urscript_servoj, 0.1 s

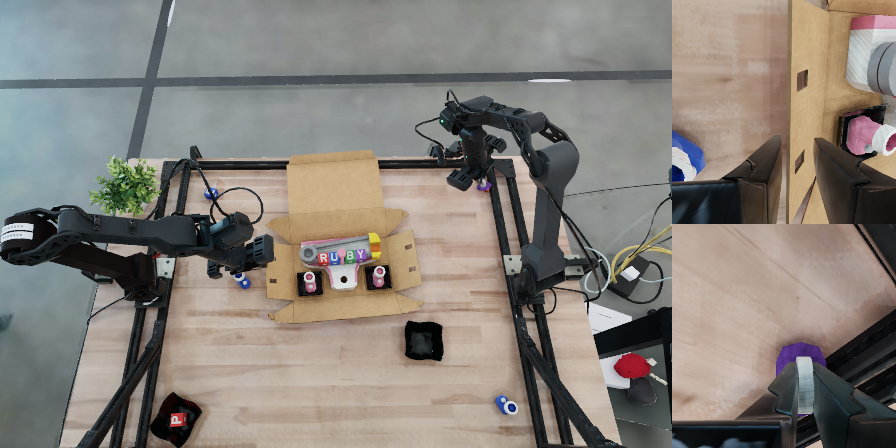R joints -68 122 82 -70 16 -19, 305 -390 35, -19 -37 -91, 70 -70 14, 7. L joints 12 70 30 -21 4 -83, 46 192 71, 4 -50 -86, 7 -86 50, 18. Camera -305 10 1041, 43 0 -90, -1 -100 0
servoj([-1.1873, 2.1324, 1.4396, -1.2153, 0.2847, -0.3229]) # right
rq_move(234) # right
servoj([0.2170, 1.2233, 0.5258, -0.3677, 0.0683, -1.4518]) # left
rq_move(197) # left

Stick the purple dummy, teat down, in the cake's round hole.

servoj([-1.1872, 2.1237, 1.4483, -1.2321, 0.2845, -0.3226]) # right
rq_move(255) # right
rq_move(199) # left
